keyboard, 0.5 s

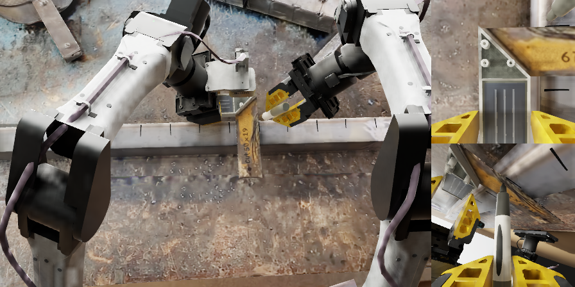R 94 727 333, -72 66 -23, 56 33 -76, 12. L -5 792 381, 41 91 2, 4 0 -100, 40. Camera 857, 0 93 36, 100 1 0

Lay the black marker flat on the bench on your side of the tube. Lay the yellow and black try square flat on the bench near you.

R> f2 x12 L> f2 s5 x40
